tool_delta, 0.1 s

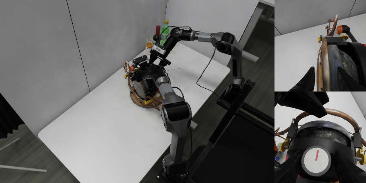R 90 830 822, -57 60 -55, -67 4 74, 50. L 7 822 757, -36 75 56, 85 1 53, 33. Camera 1054, 0 79 62, 100 0 0

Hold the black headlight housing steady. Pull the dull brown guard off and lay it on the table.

R500500500500500500499 L503500514500501500500
